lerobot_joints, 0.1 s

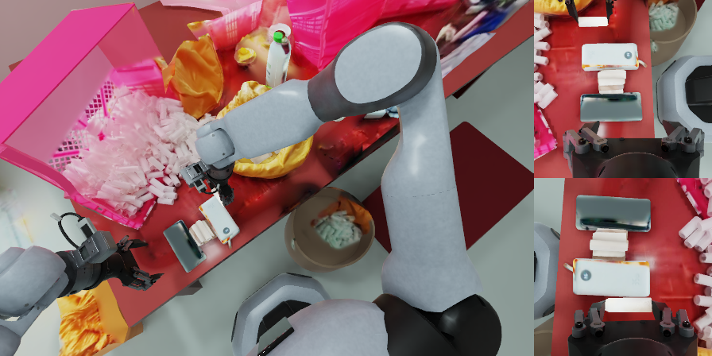R joints -121 -71 66 95 74 -26 -36, 475 -65 128, 5 18 -98, 100 5 6, 64. L joints 99 47 -53 -112 -67 20 41, 396 161 211, 0 -31 -95, -100 -1 0, 89. Camera 173 -32 907, 31 -23 -92, -59 -81 0
{"right_j1.pos": -120.6, "right_j2.pos": -71.4, "right_j3.pos": 66.1, "right_j4.pos": 94.9, "right_j5.pos": 73.9, "right_j6.pos": -25.6, "right_j7.pos": -36.0, "right_grip.pos": 71, "left_j1.pos": 99.0, "left_j2.pos": 46.6, "left_j3.pos": -53.3, "left_j4.pos": -112.4, "left_j5.pos": -66.6, "left_j6.pos": 20.3, "left_j7.pos": 41.5, "left_grip.pos": 99}

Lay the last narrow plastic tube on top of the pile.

{"right_j1.pos": -129.1, "right_j2.pos": -75.2, "right_j3.pos": 73.5, "right_j4.pos": 93.9, "right_j5.pos": 81.9, "right_j6.pos": -27.3, "right_j7.pos": -28.1, "right_grip.pos": 57, "left_j1.pos": 99.0, "left_j2.pos": 46.6, "left_j3.pos": -53.3, "left_j4.pos": -112.4, "left_j5.pos": -66.6, "left_j6.pos": 20.3, "left_j7.pos": 41.5, "left_grip.pos": 100}
